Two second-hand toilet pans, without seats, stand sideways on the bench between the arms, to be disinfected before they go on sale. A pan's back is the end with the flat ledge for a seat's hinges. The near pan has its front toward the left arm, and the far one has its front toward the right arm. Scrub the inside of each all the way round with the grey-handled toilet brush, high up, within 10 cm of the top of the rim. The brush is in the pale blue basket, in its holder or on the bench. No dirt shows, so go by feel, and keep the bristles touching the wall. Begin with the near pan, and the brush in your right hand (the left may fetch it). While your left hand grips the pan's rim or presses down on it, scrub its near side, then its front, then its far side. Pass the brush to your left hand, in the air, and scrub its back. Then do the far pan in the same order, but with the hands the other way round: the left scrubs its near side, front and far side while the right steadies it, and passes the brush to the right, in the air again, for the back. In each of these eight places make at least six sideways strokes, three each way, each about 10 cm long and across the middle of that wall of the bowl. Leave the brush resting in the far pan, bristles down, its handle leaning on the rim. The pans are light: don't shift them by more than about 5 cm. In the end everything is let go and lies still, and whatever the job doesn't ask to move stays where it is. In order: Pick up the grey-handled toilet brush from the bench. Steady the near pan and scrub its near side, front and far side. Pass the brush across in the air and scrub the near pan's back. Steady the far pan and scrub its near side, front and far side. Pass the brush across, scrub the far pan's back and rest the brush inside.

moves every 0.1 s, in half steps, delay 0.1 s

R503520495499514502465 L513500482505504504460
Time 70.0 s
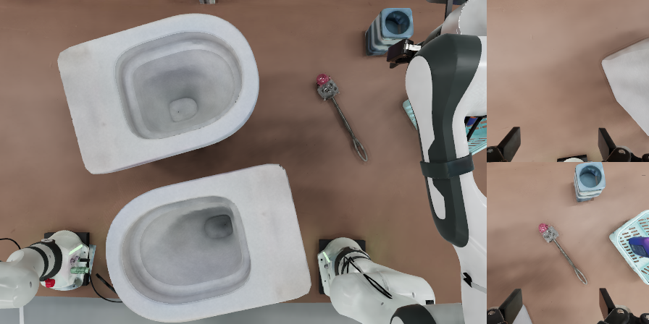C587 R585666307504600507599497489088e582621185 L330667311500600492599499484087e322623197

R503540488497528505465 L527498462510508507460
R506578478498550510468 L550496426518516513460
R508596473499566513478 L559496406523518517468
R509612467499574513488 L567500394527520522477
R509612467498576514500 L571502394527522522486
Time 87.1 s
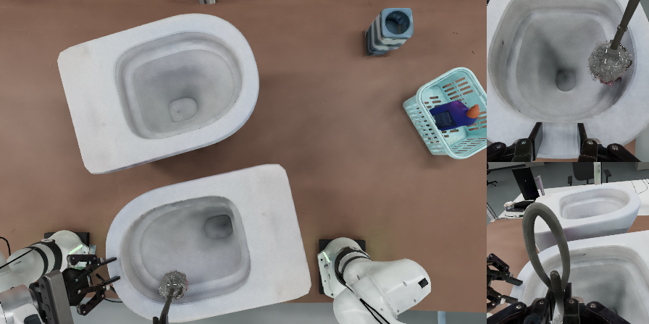C587 R456651178476559577597514520013e590635124 L414688190559580514523500403043e265655136

R619504505 L496516500e509502485
R600508518 L496516500
R584506519 L496516500
R511504496 L496516500
R448506474 L496516500
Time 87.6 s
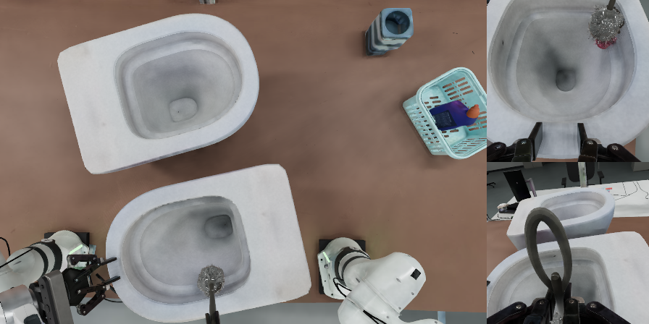C587 R481651180475559577597514520013e608641121 L414688190559580514523500403043e266655134

R393504463 L496516500
R385498473 L496516500
R391496478 L496516500
R395498484 L496516500
R439500498504490497490 L496516500
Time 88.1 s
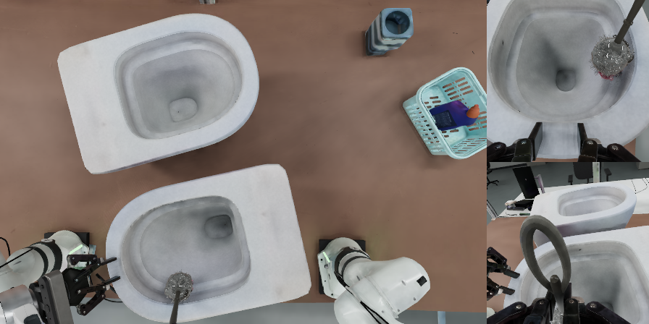C587 R456652173475559577597514521013e593636122 L414688190559580514523500403043e266655134

R478498505502476496490 L496516500e509502486
R507498508503458495490 L496516500e509502485
R507500514503446493490 L496516500
R496502522505442494490 L496516500
R497502521503442495490 L496516500
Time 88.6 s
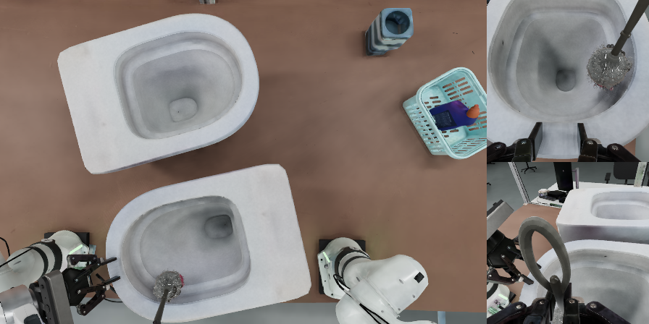C587 R449651176452559565583507555013e599632131 L414688190559580514523500403043e266656133

R498502514503442493490 L496516500
R496500514503440493490 L496516500
R499504506505442498490 L496516500
R505508498506442501490 L496516500
R517510492509442504490 L496516500
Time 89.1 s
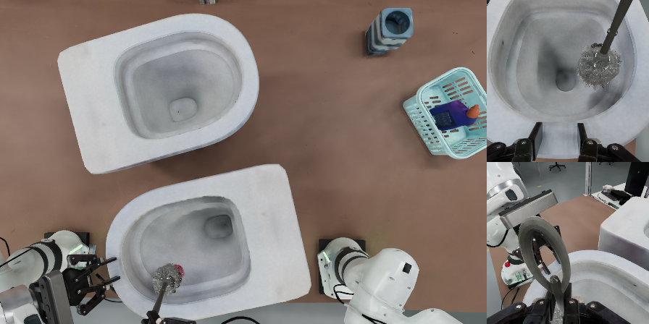C587 R448651178427558536544500590013e613630148 L414688190559580514523500403043e267656132

R522508490510442507490 L496516500e509502486
R523510493511442510490 L496516500e509502485
R523512493511442510490 L496516500
R521510497509442509490 L496516500
R521510499509444509490 L496516500
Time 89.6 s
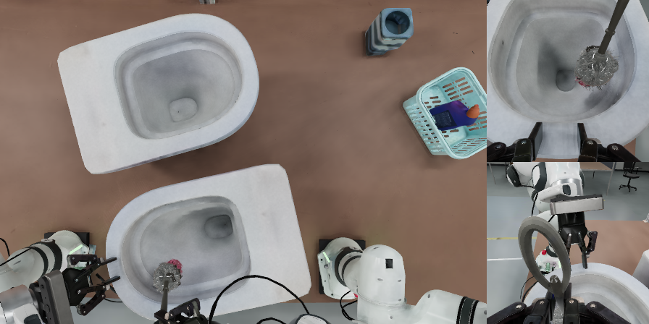C587 R453652177414551504500491600013e623631170 L414688190559580514523500403043e267656131

R512506499504466506490 L496516500
R504504497499490502490 L496516500
R499500493 L496516500
R498502495 L496516500
L496516500
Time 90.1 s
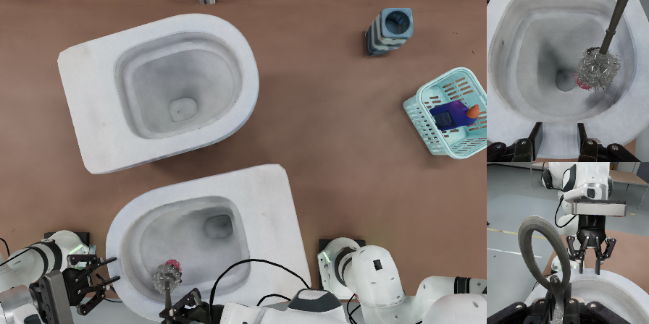C587 R455653177413548489481488598013e626635187 L414688190559580514523500403043e267656131

L496516500
L496516500
L496516500
L496516500
L496516500
L496516500
L496516500
L496516500
R504502502504488502490 L496516500
R507502503506476505490 L496516500
R468498525501480503490 L496516500
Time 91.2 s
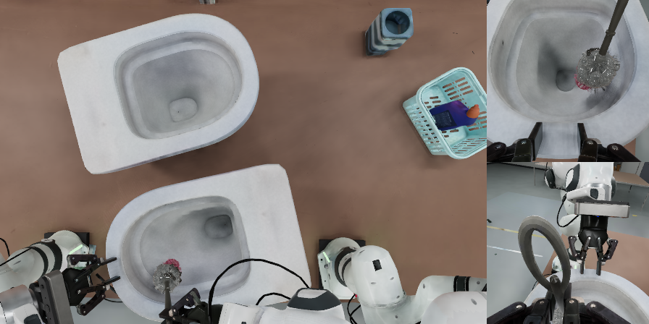C587 R455653177414547484474485595013e623634190 L414688190559580514523500403043e267656131

R428492546499492502490 L496516500
R409492559 L496516500
R421492556 L496516500
R468496573 L496516500
R491494591 L496516500
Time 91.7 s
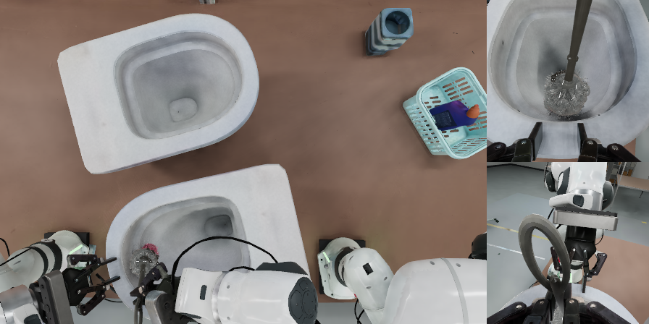C587 R440652190414547481471485595013e612631200 L414688190559580514523500403043e267656131

R523500579 L496516500
R542496557 L496516500
R510498502 L496516500
R466500460 L496516500
R451500406 L496516500
